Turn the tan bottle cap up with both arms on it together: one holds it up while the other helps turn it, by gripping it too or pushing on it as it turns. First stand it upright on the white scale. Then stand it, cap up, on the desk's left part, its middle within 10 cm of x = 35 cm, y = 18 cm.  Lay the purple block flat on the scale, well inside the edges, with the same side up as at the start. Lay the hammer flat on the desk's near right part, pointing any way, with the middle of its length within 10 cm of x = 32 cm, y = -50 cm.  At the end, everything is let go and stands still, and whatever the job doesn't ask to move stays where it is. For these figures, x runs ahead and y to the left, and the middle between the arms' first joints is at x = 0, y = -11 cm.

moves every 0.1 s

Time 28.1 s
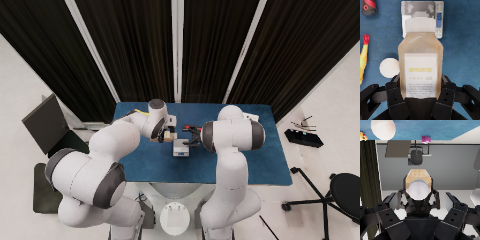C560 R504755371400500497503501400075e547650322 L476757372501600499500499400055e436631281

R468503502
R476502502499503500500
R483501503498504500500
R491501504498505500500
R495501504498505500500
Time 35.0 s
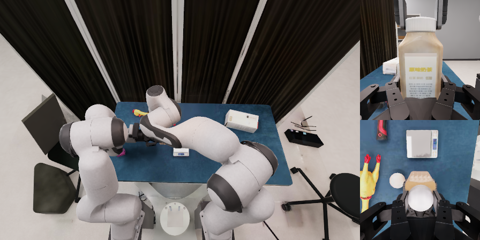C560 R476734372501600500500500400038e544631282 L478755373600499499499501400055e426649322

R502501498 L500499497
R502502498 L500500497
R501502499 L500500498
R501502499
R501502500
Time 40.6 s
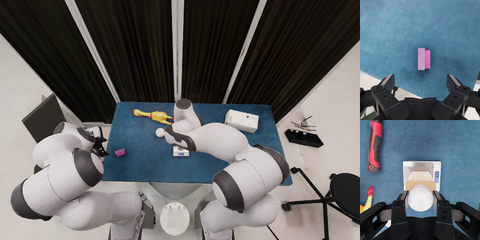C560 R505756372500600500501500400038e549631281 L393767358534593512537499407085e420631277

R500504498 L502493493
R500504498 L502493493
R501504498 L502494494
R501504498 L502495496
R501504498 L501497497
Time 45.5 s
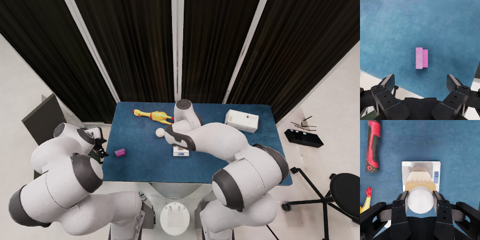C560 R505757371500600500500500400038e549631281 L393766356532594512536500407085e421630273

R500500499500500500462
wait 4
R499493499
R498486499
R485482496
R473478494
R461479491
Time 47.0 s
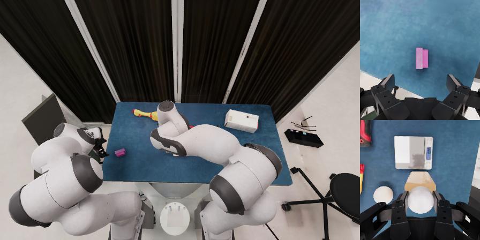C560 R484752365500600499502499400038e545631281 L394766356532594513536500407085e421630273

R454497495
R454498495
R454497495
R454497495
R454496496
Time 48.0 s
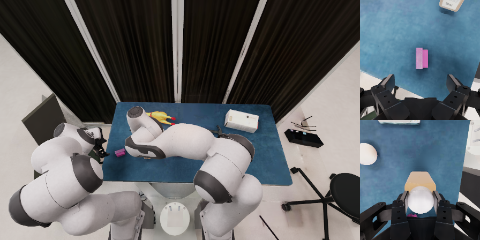C560 R450753355499600497501497400038e533635290 L394766356532594513536500407085e421630273

R458499500503501498490
R462501501503501498490
R471501504503501499490
R478504506504501499490
R484504508504501499490
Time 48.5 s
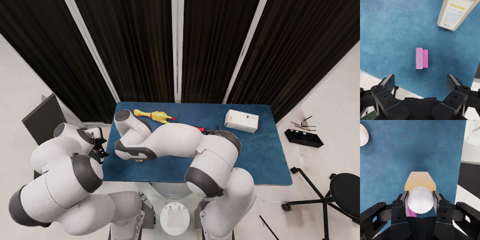C560 R438756352499600496501496400038e526639294 L394766356532594513536500407085e421630273

R486504508504501499490
R489502509504501499490
R491501509504501500490
R493501510505501500490
R495502510505501500490
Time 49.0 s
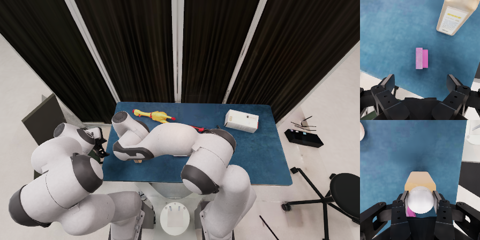C560 R436760352501600495501495400038e524641297 L394766356532594513536500407085e421630273

R495502510505501500490
R495502510505501501490
R495502510505501501490
R495499510505501501490
R495499510505501501490
R495499510505501501490
R495499510505501501490
R495499510505501501490
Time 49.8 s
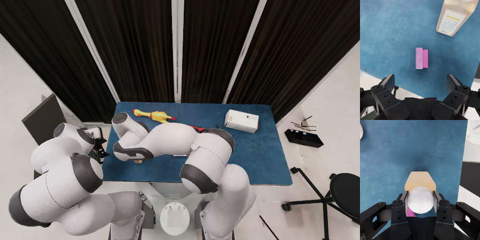C560 R436761352501600496500496400038e523642297 L394766356532594513536500407085e421630273

R495499510505501501490
R496499508504500501490
R498499505
R499498503
R500498501
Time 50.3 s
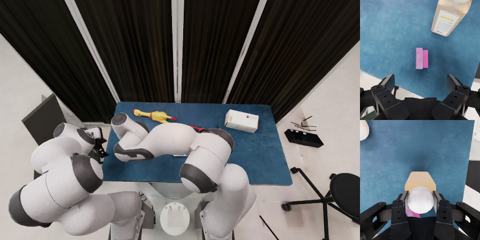C560 R435761354500600500500500400038e523642298 L394766357532594513536500407085e421630273

hold
hold
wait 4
R501499500500500500530
R501499500500500500530
R501499500500500500530
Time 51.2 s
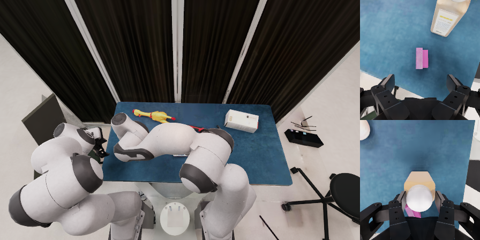C560 R434761354500600500500500400047e523642298 L394766357532594513536500407085e421630273

R502500500500500500521
R503501499499500499508
R504502498
R504502498
R503502498
R503502498
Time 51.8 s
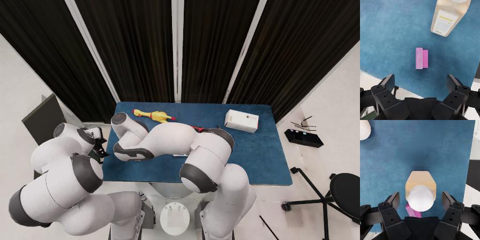C560 R434761355500600500500500400068e523642298 L394766356532594513536500407085e421630273

R502502498
R502501498
hold
R501493500
R501484500
R511477506
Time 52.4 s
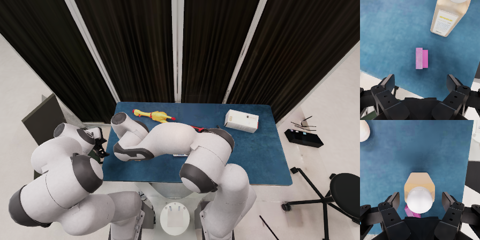C560 R435760354501600499500499400068e523641297 L394766356532594513536500407085e421630273

R521469511
R532472516
R540478518500500501500
R546487517
R547493515499501502500
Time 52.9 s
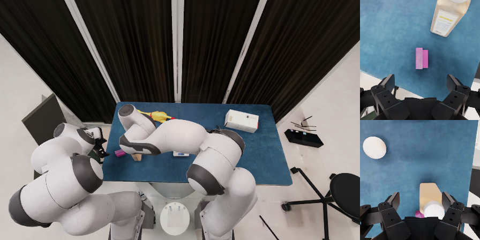C560 R447753362503600501499501400068e529638295 L394766356532594513536500407085e421630273

R547495514499501502500
R545495515499502503500
R543496515499502504500
R542497516500502504500
R541499516500502504500
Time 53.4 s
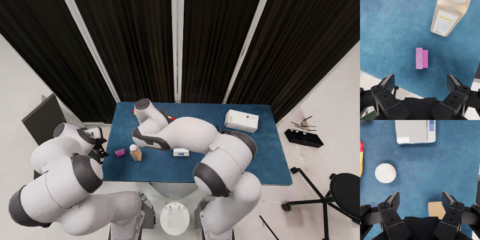C560 R463753369504600499496500400068e535636293 L394766356532594513536500407085e421630273

R541501516500502504500
R540503516500501504500
R539505517500501505500
R539507517501502505500 L503507501500500500481
R538509517501502504500 L506514502500500500481
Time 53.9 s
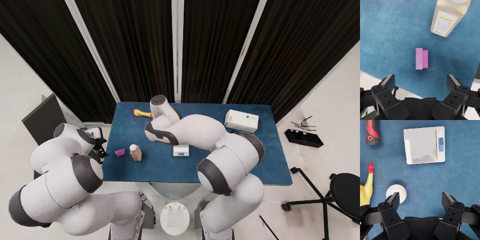C560 R479756376504600499492499400068e539635293 L394766356532594513536500407084e421630273

R538510516501502504500 L511527504500501500482
R537511516501502504500 L514539507
R537512517501502504500 L515550507498501502500
R537513518501502504500 L514557508496501503500
R536514519500502504500 L512559508495502504500
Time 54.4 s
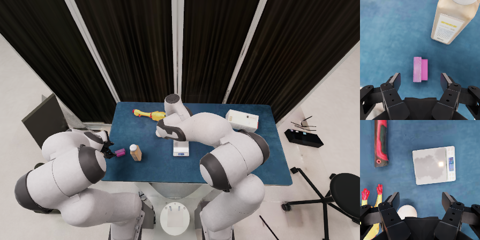C560 R497762383504600499488500401068e542635295 L402776358535592516537502407066e421631283

R535516520500502504500 L510558508495502504500
R535518522501502504500 L506550510496502503500
R534519523501502504500 L503544511496502503500
R535520523501502503500 L499534511497502503500
R535520523501502503500 L498527511498501503500
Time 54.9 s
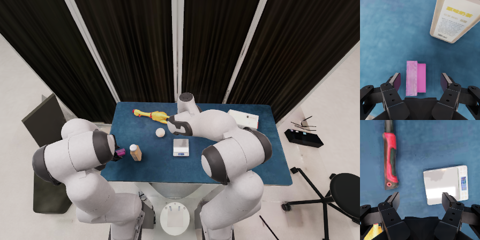C560 R511767389503600499485499401068e544636299 L406789358534593514536500407066e422635299

R535520524501502503500 L497519509498501502500
R535519525501502503500 L497514508
R535519526501502503500 L497511507
R535518528501502503500 L497510507
R534520530501502503500 L498510506
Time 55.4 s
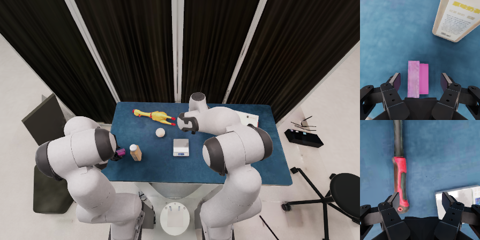C560 R528774395503600498482499402068e546639306 L405792359534593513536500407066e422637302

R533521531501502503500 L498510505
R531527530502501503500 L498509503
R528530528502501502500 L498507502
R519525522 L499503501
R511526519
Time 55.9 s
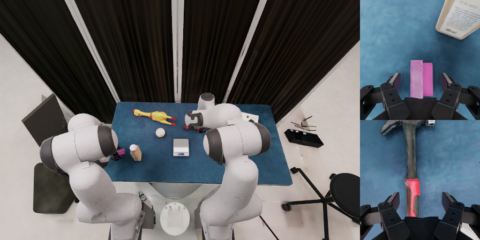C560 R540783401502600498479499402068e548643314 L405795360532594511535499406066e422639307

R506524517 L500497500
R504523516502499502500 L501496499
R503518514502499502500 L501496499
R503517513502499502500 L501496499
R501514512502500502500 L501496499
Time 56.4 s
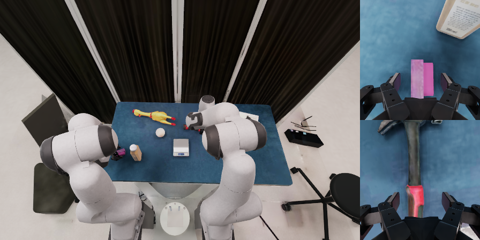C560 R542790402502600498479498402068e548647319 L405795361532594511535499406066e422639307

R500513512502500502500 L501496499
R500512512502500502500 L501496499
R500511512502499502500 L501496499
R500511512502499502500 L501497498
R499511511503499502500 L501498497
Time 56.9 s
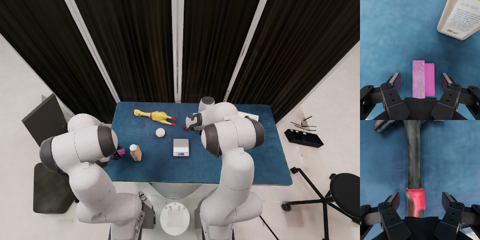C560 R542793402502600497480498402068e547649321 L405794361532594512535500406066e422639306

R499509511503500502500 L501499497
R499507511503500502500 L501500497
R499504510502500502500
R499503510502500502500
R499502510502500502500
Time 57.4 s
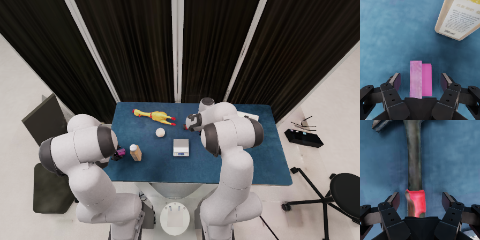C560 R542795403502600498479498402068e547650322 L405794360533594512535499406066e422638306

R499502510502499502500
R499502509
R500502507
R501502504
R501501501
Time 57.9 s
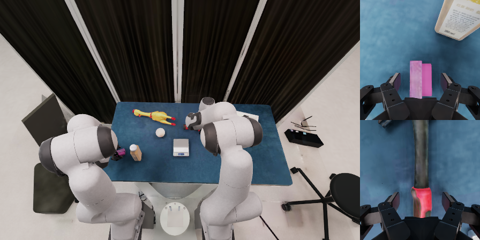C560 R542795405500600499480500402068e547651324 L405794360533594512535499406066e422638306

hold
hold
hold
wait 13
R501499499500501500460 L499500501500500500460
R500499499500501500460 L499500501500500500460
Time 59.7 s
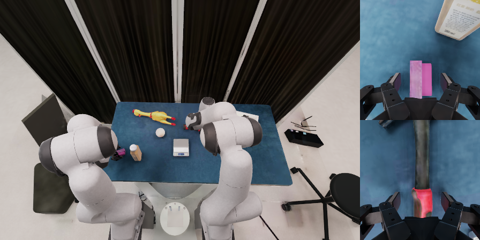C560 R542796405501600500480500402058e547651324 L405794360533594512535500406057e422638306

R500499499500501500460 L499500501500500500460
R500499499500500500460 L499500501500500500460
R500499499500500500466 L500500500500500500466
R500499499500500500468 L500501500500500500468
R500499499500500500468 L500501500500500500468
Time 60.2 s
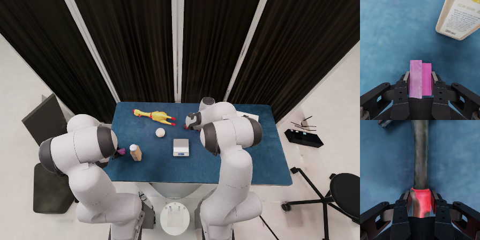C560 R542796405501600500480500402032e547651324 L405794360532594512536500407032e422638305

R500499499500500500468 L500501500500500500468
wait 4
R500493500 L500495500
R500487500 L500489500
R499477501 L500478500
R499468501 L500469499
R500469501 L502467498
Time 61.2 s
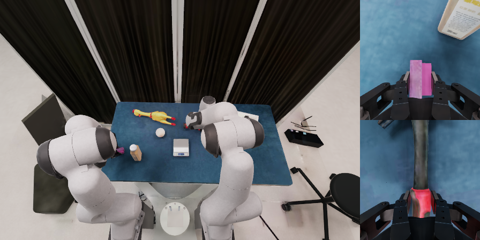C560 R542792405500600500480500402032e547649322 L404792362532594512535500406032e422637304

R501472500 L506470495
R502482499 L508479492
R502490499 L508487490
R502496499 L508493490
R502498500 L507495490
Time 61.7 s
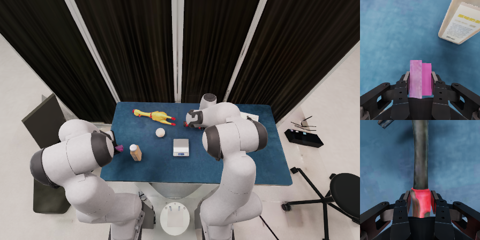C560 R542786405500600501480500402032e548646318 L404785363532594514536502407032e422635296

R502498501 L506496491
R502497502 L506496492
R501497502 L505495494
R501497503 L504495496
R501497503 L503496498
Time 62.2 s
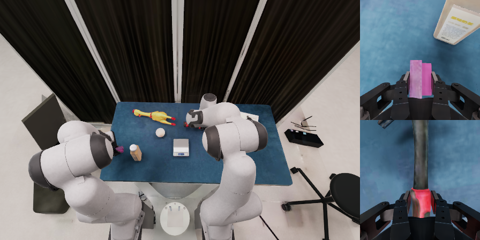C560 R542786404500600500480500402032e548646317 L405784360532594512536500407032e422634295

R501498503 L502498499
R501499503
hold
L499502501
L498502501
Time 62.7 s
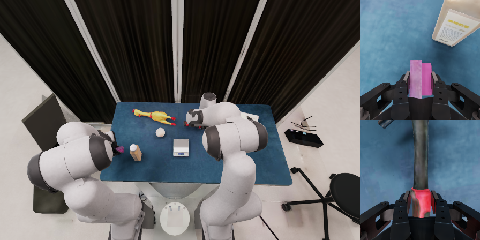C560 R542785405500600500480500402032e548646317 L405783360533594512536500407032e422633293

L498502501
L498502501
L499502501
L499502501
L499502501
L499502501
L499502501
L499502501
L499502501
L499502501
L499502501
R501494499 L501498508
R502487497 L502493515
R507474492 L506486526
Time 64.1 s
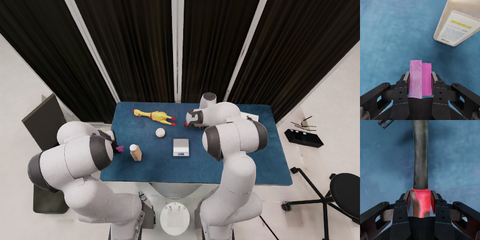C560 R542785405501600499480499402032e548645317 L405783362532594512536500407032e423634294

R511461487 L510481534
R511463487 L510484528
R516465477 L511482530
R521472467 L511481530
R527482457 L513478534
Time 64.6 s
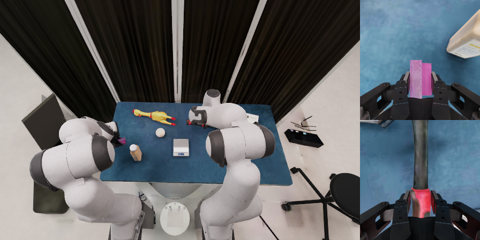C560 R547775402501600499479499402032e550640309 L409777373531594512535500407032e424634294

R532489453 L516476538
R533495452 L521477538
R533498454502498502490 L525479536
R532500455503497502490 L532483530
R531501456503497501490 L537486525
